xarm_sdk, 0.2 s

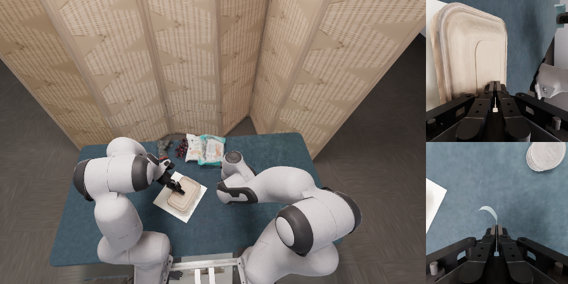R 329 -115 119, -1 -1 -100, 7 -100 1, 1. L 319 140 77, -36 -70 -62, -26 -56 79, 1. Camera -128 -32 1223, 57 1 -82, 2 -100 1
right.set_servo_cartesian([328.7, -114.7, 119.1, 179.7, 0.5, 3.7])
right.set_gripper_position(14)
left.set_servo_cartesian([318.7, 139.8, 77.1, 128.2, 1.2, -26.2])
left.set_gripper_position(13)

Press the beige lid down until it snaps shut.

right.set_servo_cartesian([334.3, -93.3, 115.0, 180.2, 0.1, 2.7])
right.set_gripper_position(3)
left.set_servo_cartesian([324.5, 142.3, 66.0, 127.6, 0.2, -26.9])
left.set_gripper_position(0)
